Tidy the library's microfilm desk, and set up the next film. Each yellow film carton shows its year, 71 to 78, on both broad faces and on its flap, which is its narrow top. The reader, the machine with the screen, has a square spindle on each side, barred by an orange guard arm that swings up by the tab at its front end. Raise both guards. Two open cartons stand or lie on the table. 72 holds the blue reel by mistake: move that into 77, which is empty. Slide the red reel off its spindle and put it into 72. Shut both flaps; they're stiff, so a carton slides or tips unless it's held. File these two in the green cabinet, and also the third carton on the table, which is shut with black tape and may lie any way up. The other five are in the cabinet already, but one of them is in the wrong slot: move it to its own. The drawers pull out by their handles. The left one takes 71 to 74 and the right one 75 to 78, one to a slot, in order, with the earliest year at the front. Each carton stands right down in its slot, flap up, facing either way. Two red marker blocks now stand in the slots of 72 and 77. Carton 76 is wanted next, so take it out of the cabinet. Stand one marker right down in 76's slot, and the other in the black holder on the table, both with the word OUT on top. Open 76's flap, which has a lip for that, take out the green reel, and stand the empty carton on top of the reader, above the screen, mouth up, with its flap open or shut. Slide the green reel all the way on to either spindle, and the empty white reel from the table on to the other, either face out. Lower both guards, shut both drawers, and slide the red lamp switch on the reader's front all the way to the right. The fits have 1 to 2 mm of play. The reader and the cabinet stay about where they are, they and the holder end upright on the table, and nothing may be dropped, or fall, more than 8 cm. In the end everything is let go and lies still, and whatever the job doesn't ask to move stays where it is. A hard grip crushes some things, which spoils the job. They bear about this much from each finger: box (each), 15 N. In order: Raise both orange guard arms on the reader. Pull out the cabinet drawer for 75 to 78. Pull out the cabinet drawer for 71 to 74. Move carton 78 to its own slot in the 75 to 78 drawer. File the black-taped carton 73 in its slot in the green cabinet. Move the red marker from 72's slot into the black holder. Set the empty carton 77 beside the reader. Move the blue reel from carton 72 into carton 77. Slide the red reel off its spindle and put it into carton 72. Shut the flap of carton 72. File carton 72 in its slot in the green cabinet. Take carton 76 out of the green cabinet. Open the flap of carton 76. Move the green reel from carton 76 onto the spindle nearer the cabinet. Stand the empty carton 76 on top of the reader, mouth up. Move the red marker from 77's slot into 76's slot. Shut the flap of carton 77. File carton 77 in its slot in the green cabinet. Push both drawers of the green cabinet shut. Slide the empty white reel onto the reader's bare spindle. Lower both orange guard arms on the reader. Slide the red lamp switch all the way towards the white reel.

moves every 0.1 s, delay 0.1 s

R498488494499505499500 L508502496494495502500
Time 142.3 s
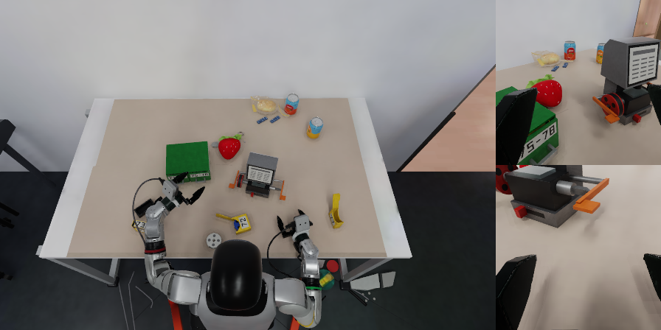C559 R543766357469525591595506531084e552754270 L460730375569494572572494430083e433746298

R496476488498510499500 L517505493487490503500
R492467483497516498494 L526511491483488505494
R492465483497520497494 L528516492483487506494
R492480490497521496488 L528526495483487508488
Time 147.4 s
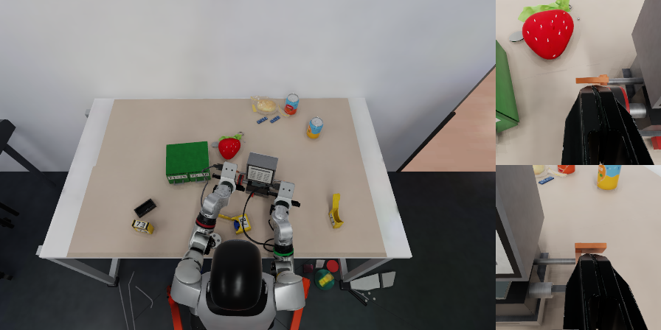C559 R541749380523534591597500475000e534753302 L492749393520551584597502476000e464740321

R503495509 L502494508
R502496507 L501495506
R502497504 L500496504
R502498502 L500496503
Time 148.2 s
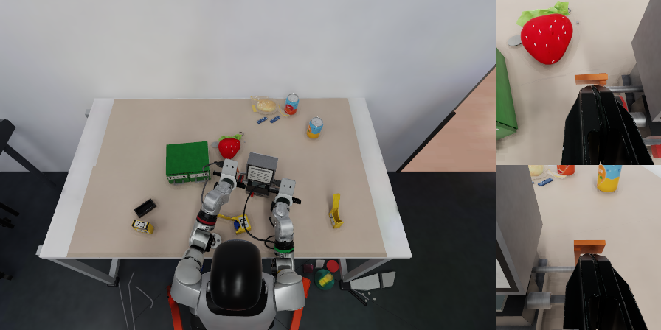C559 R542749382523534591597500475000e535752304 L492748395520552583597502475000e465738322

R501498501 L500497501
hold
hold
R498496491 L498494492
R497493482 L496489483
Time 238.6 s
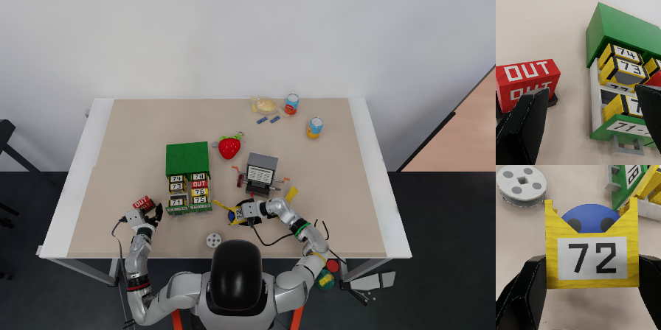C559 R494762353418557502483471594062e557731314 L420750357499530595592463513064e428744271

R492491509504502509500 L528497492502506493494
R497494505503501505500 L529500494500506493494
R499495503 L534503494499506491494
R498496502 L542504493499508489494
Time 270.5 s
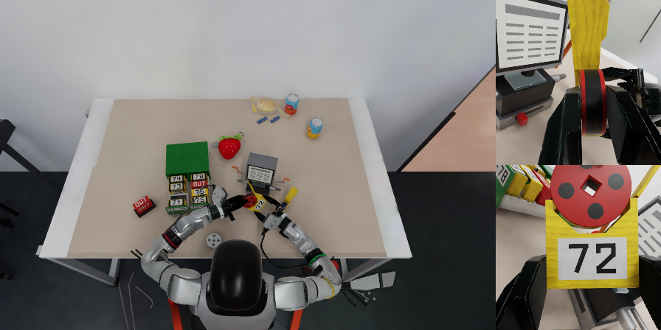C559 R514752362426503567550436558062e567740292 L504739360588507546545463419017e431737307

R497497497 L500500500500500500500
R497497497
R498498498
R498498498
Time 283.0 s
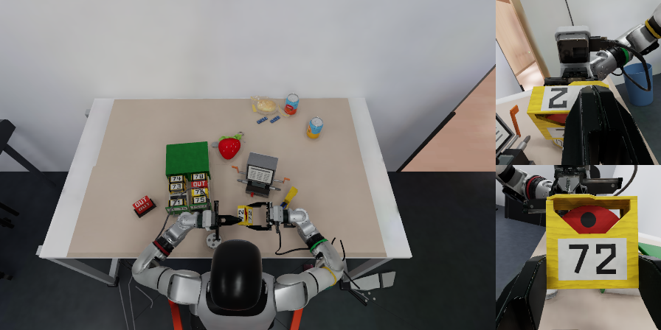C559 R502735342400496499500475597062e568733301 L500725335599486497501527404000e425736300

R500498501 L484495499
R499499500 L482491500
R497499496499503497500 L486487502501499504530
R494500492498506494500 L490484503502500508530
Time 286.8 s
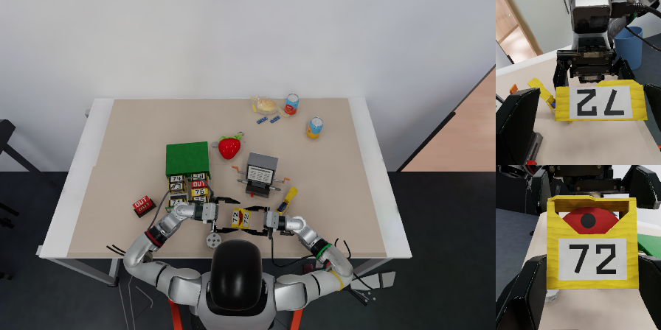C559 R499733338401504512510476597062e572727296 L498723337599513496493527404079e422724304

L502503498499501500495
L501503498500501500494
L501502499500501500494
L501501499500501500494
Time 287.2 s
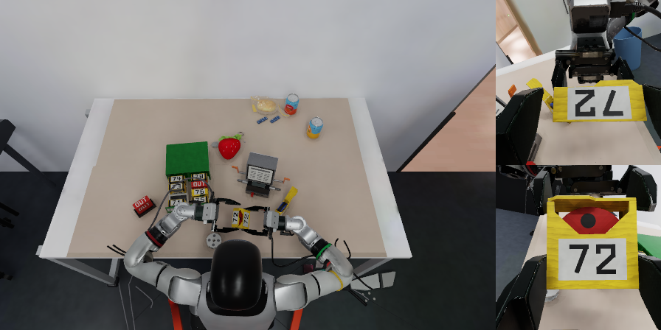C559 R499733338401504512510476597062e572727296 L498724337599512496492527404073e422725305

L500501499499500500494
L500501500500500500494
L500500500500500500494
L500500500500500500494
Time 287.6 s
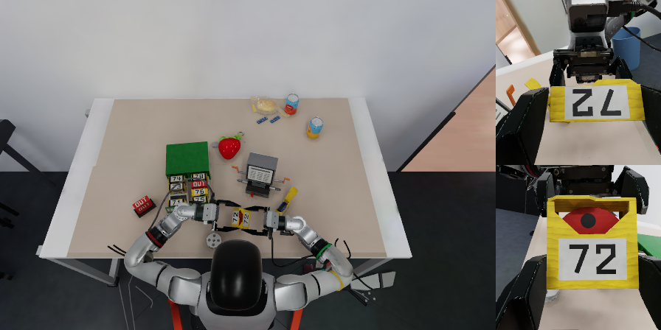C559 R499733338401504512510476596062e572727296 L499724336599512495492527404065e422725305

L500500500500500500494
L500499501500499500495
L500499501500499500495
L500499501500499500495
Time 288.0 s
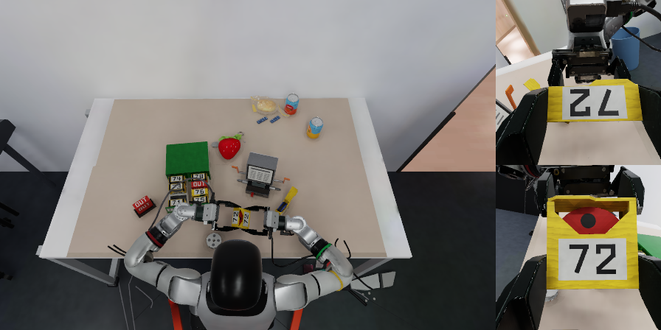C559 R499733338401504512511476596062e572727296 L499724336599513495491527404062e422725305

L500499501500500500507
hold
hold
hold
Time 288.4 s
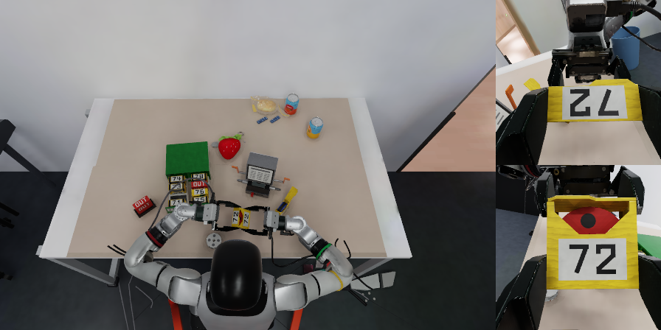C559 R499733338401504512511476596062e572727296 L499724336599513495491527404062e422725305

hold
R500500499500500500518
R500500499500500500518
R499500499500500500511
L500500498
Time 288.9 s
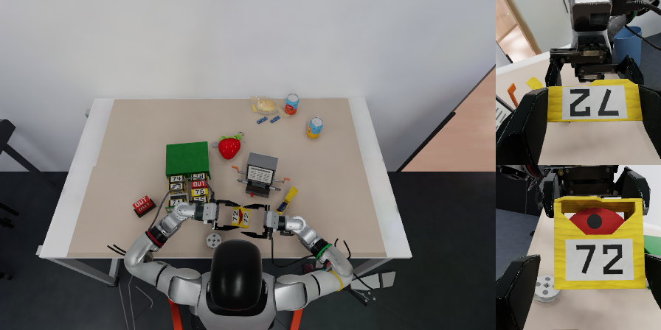C559 R499733338401504511510476597079e572727296 L498724337599513496493526404062e422725305

L500500498
hold
hold
R509500500
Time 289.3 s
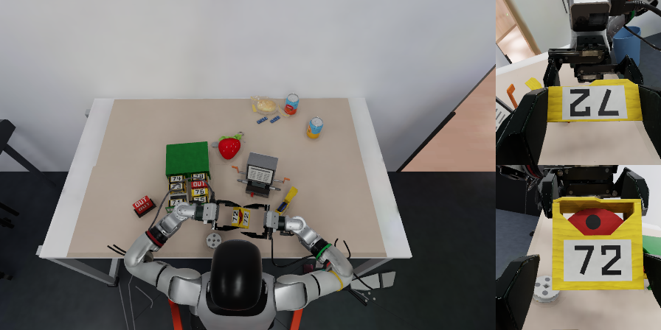C559 R499733338401504512510476596079e572727296 L498724337599513495492527404062e422725305

R518500499
R524498500
R525496501
R517496501 L491501507499493502500
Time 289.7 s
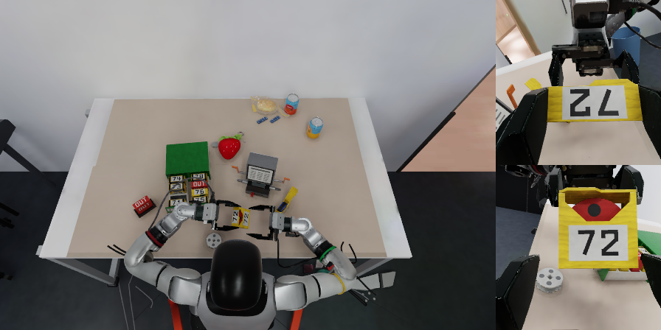C559 R504733337401505511509476597079e574726294 L498724337599513495492527404062e422724304

R508497502 L481501514498486504500
R503498502 L475501520496480505500
R502499502 L475499522495478504500
R502499502 L477499523494478503500
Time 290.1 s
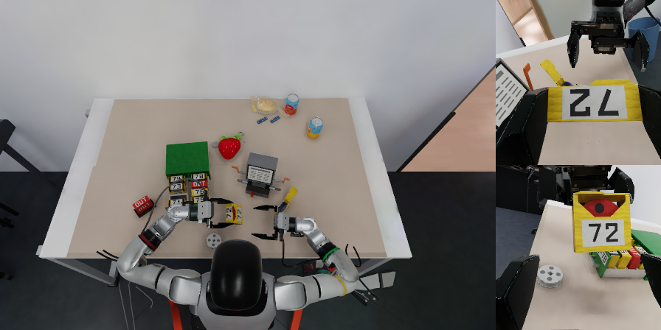C559 R507733337401505511510476597079e575724292 L492725341598518511507523403062e419720300

R502499501 L479499523494478502500
L480500523493478502500
L480501523492477502500
L480502523492477502500
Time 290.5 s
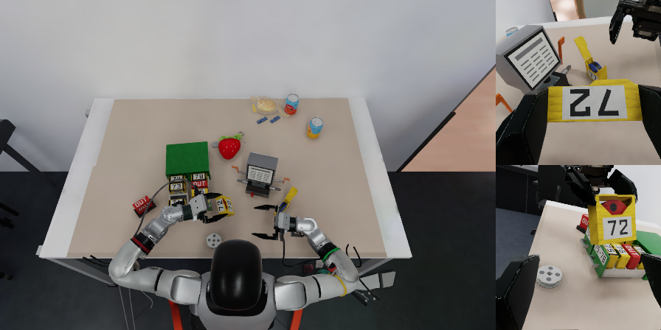C559 R508732337401504511510476597079e575724292 L485726349591523535531516406062e417714296

L479503522491478501500
L479503521491478501500
L479504521490478502500
L479505521490478502500
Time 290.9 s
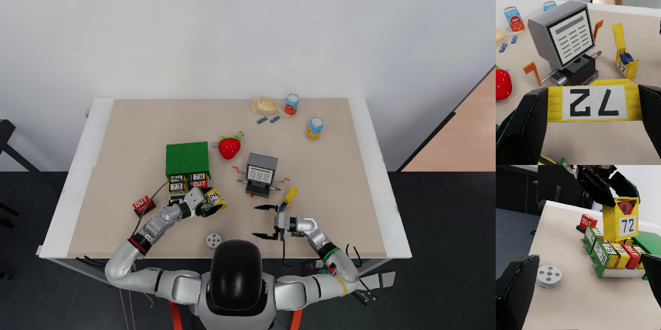C559 R508732337401504512510476596079e575724292 L479726357579530554555507417062e417710294

L478505521490478502500
L476509519489477503500
L476509519489477503500
L475510518488477502500
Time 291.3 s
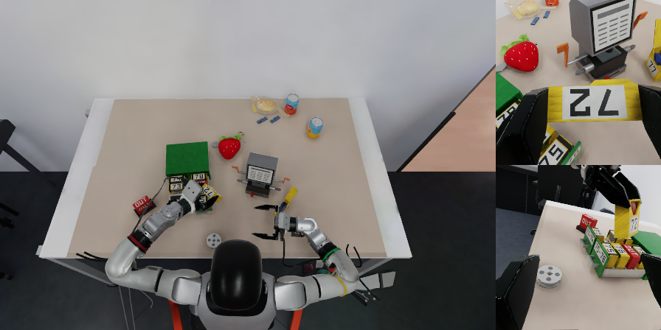C559 R508732337401504512510476597079e575724292 L473727363562538568573501432062e417709296

L474510518488477502500
L471512517488477503500
L471512515489477503500
L468513514489477503500e505509513
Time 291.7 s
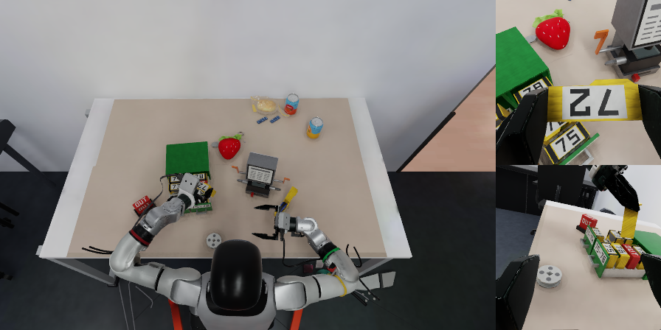C559 R508732337401504512510476597079e575724292 L466730370543548576588496453062e419711301

L468513513490477503500e507521518
L464512512491477504500
L460509510493477505500
L456510506494478506500
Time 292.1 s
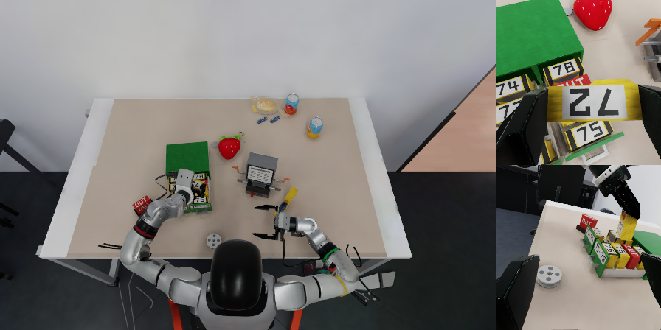C559 R508732337401504512510476597079e575724292 L458735374521559578597494478062e422718307

L458509503496481506500
L464507501498485505500
L475506501499489504500
L478504501500491503500e502507499
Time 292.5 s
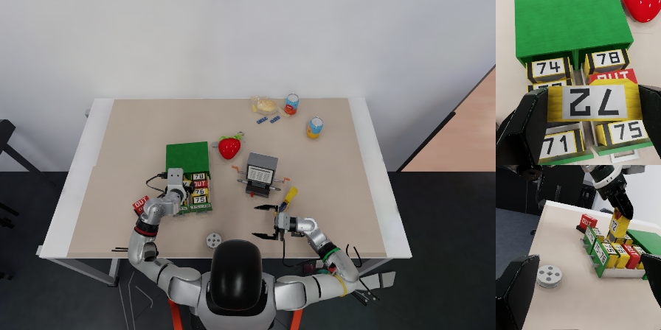C559 R508732337401504512510476597079e575724292 L446739376503564577600497498062e424724308

L480502500501493503500e502509499
L482503499501494503500
L484501499501495504500
L487501500501496503500
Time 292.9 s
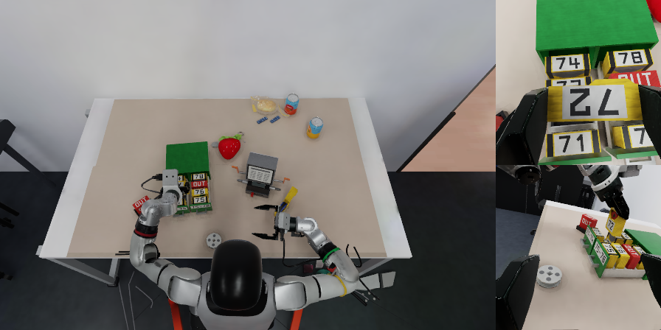C559 R508732337401504512510476597079e575724292 L441741376497564577600499505062e425726308

L488501500501496503500
L488502500501496503500
L489501500501496502500e503507500
L492500500501498502500e503506501
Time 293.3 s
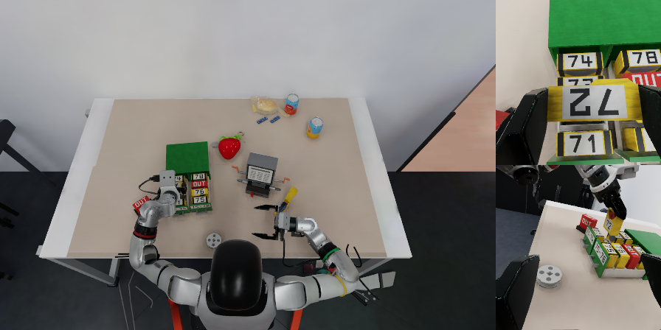C559 R508732337401504512510476597079e575724292 L438742376493564577600500509062e424727307

L494499499
L493499499500498503500
L495499500
L496499500
